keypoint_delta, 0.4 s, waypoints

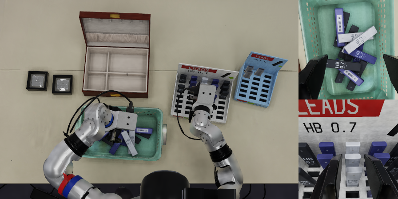R 180 1259 411, 16 41 90, 99 1 -17, 28. L -87 1237 263, 37 93 -7, -14 -2 -99, 70. Camera 1367, 0 96 28, 100 0 0

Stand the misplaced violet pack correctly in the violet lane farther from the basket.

R497477484503495502494495503 L500500500501500504499500496
